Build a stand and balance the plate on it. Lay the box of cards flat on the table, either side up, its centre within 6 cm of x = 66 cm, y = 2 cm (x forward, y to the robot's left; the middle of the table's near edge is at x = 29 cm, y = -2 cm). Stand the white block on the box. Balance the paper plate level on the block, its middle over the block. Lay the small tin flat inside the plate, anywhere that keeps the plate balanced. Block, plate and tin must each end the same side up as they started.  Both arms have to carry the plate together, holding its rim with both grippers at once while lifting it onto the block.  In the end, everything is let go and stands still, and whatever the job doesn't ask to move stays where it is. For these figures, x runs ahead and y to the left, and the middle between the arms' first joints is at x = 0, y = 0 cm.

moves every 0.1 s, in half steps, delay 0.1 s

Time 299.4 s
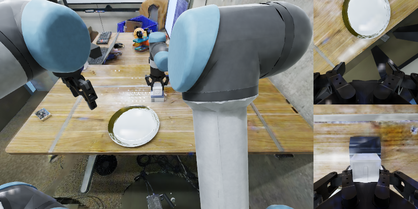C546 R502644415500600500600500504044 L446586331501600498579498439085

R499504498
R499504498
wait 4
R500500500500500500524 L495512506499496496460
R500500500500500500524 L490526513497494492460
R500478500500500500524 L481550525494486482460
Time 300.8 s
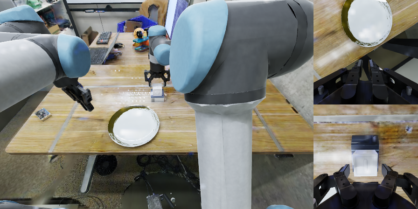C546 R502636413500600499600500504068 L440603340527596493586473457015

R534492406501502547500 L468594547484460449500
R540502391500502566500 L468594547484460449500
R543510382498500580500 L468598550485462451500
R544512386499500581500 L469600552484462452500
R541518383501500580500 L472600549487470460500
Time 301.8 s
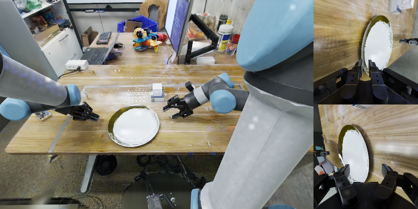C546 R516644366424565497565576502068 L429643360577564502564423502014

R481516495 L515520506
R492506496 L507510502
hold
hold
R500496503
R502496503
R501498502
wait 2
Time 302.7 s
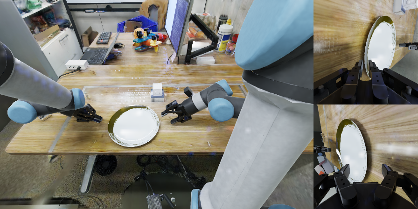C546 R513647363424565497565576502068 L431647361577564502564423503014

hold
R493514500500500500460 L507514502
R484528499500500500460 L514526502
R474540499500500500460 L526536501
R470540498500500500464 L529536498
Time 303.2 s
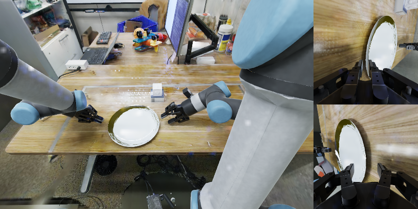C546 R512650364424565498565576502042 L433650361577564503564423503014

R466530496500500500479 L532526498
R466520496498500501490 L530518500
R471510495 L527506499
R476508495 L522506499
R488504497 L513502497
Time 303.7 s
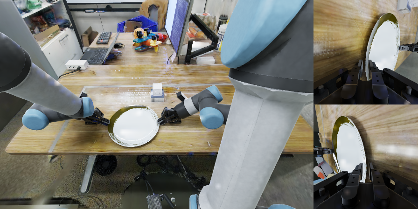C546 R505655363424564498564577502014 L439654361577564503564423503014

R493504498 L506500498
R499504498
hold
hold
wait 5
R500500500500500500486 L500500500502500499486
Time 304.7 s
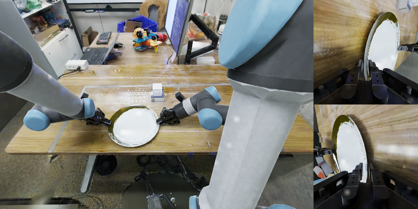C546 R504655363423564497564577502014 L440654361577564502564423503014

R500500500500500500486 L500500500502500499486
R500500500500500500487 L500500500500500500487
R500500500500500500494 L500502500500500500495
R500500500500500500494 L500502500500502500495
R500500500500500500494 L500500500500502500495
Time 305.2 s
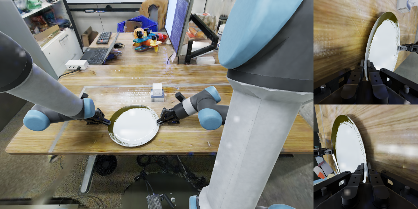C546 R504655363423564497564577502006 L440654361577564503564423502005

hold
hold
hold
hold
R500484500 L501484502
R500466500 L500468503
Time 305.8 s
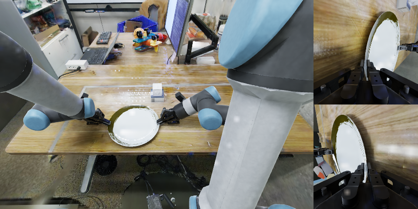C546 R504655363423564497564577502006 L440654361577564502564423502005

R503436508 L504436509
R508418514 L508418517
R520406535 L520404535
R529406551 L529406551
R542420574 L542420574
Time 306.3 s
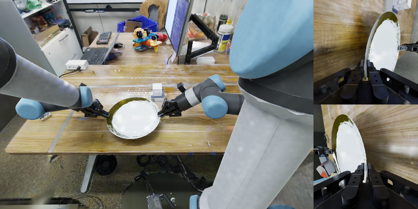C546 R506640367423564497564577502006 L442639365577564502564423502005

R547434585 L547436585
R553458595 L553458595
R555472599 L555472599
R558488602 L558488602
R558494602 L558494602
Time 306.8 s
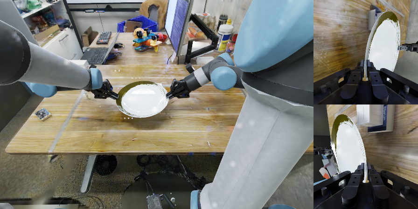C546 R517629386423564497564577502006 L452628384577564502564423502005

R557500597 L557500597
R556502596 L556502596
R550506585 L550506585
R544508577 L544510577
R535514559 L535516559
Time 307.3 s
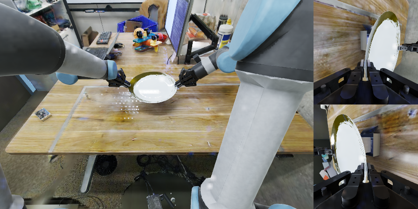C546 R528629407423564497564577502006 L464628405577564502564423502005

R531518550 L531520550
R519524528 L519524528
R511524514 L509524516
R504516502 L502518503
R503508500 L503510500
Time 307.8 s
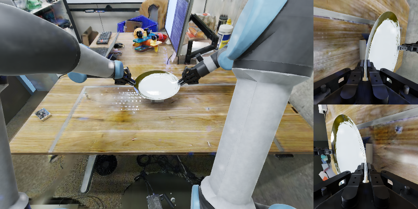C546 R533633415423564497564577502006 L469632413577564502564423502005

hold
hold
hold
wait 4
R500500500500500500540 L500500500500500500540
R500500500500500500540 L500500500500500500540
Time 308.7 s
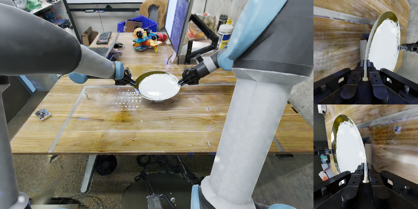C546 R533634415423564497564577502006 L469633413577564502564423502005

R516486501500500500540 L483486501500500500540
R528474501500500500540 L464470500500498500540
R552454503500500500529 L427468490499494506540
R564442504502500499516 L404478480497490510540
R575430506 L372492467492480519530
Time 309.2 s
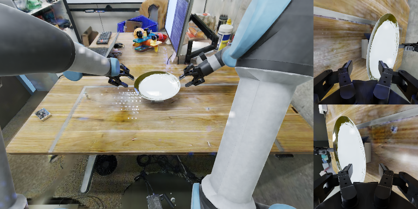C546 R539630415423564497564577501058 L461630412576565503565424504062

R576428504 L357500461488474524518
R572432505 L345506455486466531505
R566438505 L344510454484464532500
R549450505 L344512451482460536500
R538458504 L344512451481460537500
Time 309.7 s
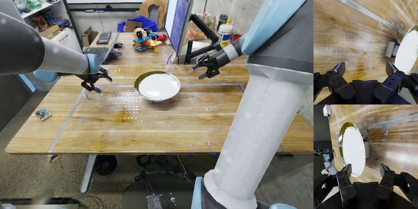C546 R554617416423564497564577502060 L430632403559580510576441527085

R520474503 L345512450479458539500
R508484501 L344514451479458539500
R501490502 L345516450479458539500
R501490502 L345516450481460537500
R501490502 L345516450482460536500
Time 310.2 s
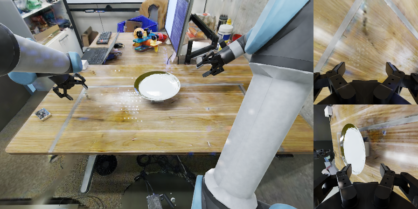C546 R558614416424564497564577502060 L399636394532594510576468556085

R500490500 L345516450484462535500
R500494500 L345520450484466532500
R500496500 L345522450485470529500
L359526454489478519500
L372528457494486512500
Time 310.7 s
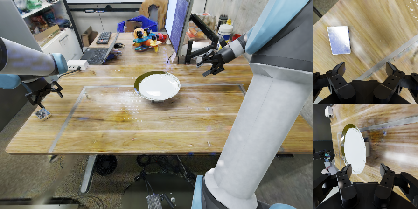C546 R558613416424565497565576502060 L362641382503600502561497579085

L408534469498496504500
L436536479
L471524492
L484508495
L494498499
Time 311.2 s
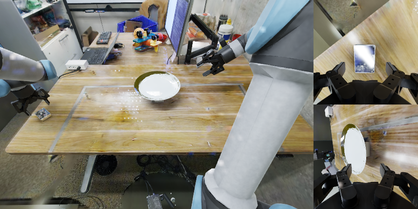C546 R558613416424565497565576502060 L347648377500600500558500581085

L496498498
L496498498
L496498498
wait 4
L500512500500500500490
L499526498500500500490
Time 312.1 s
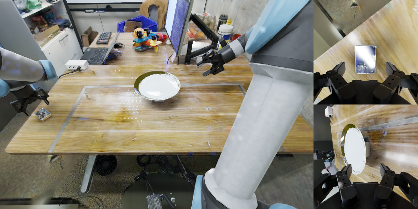C546 R558613416424565497565576502060 L346648376500600500558500582085

L499540498500500500491
L499542498
L500538497
L500532497
L502520496
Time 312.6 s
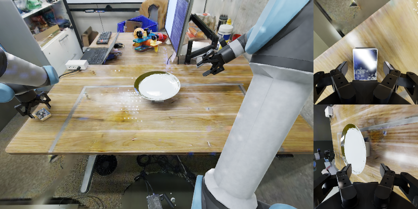C546 R558613416424565497565576502060 L346655377500600500558500582075

L502512496
L502506496
L502506496
L502504499
hold
hold
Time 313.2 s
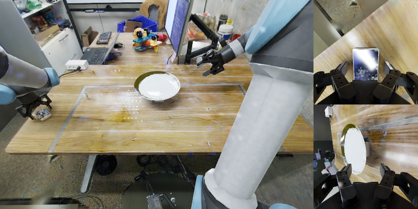C546 R558613416424565497565576502060 L346656376500600500558500582075

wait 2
L500500500500500500460
L500498500500500500460
L500498500500500500460
L500496500500500500460
L500496500500500500460
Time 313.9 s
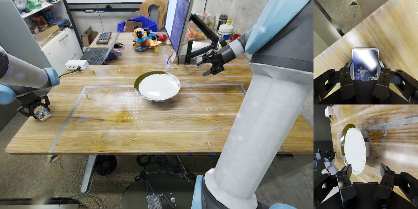C546 R558613416424565497565576502060 L346657376500600500558500582049

L500496500500500500460
L500496500500500500460
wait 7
L501478502
L501458502
L514418505
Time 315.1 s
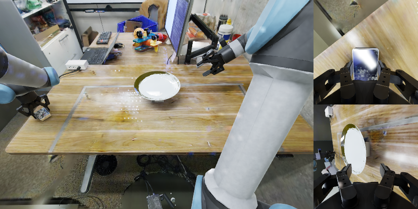C546 R558613416424565497565576502060 L346655376500600500558500582049

L524396509
L558380516
L581384524
L613404529
L626422532
